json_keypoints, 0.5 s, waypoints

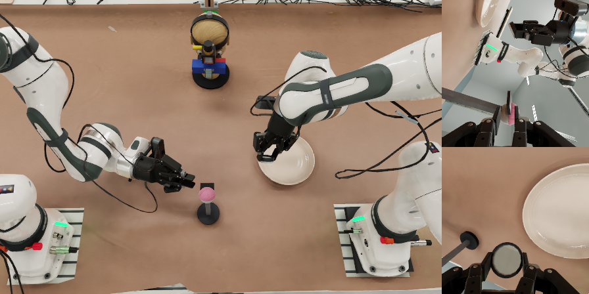R 190 -175 135, -40 24 -89, 13 -94 -31, 50. L 106 62 164, -35 -92 18, 47 -1 88, 25. Camera -202 -9 1072, 42 -2 -91, -3 -100 1
{"right": {"points": [237.7, -203.1, 241.5, 185.5, -141.8, 145.9, 194.9, -207.5, 124.1]}, "left": {"points": [147.8, 172.3, 142.2, 116.8, 61.6, 183.1, 95.7, 62.0, 143.9]}}

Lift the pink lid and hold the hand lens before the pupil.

{"right": {"points": [286.9, -97.7, 231.2, 187.8, -36.3, 199.4, 189.2, -53.4, 175.6]}, "left": {"points": [149.9, 172.8, 141.0, 119.5, 62.0, 182.3, 98.4, 62.2, 143.3]}}
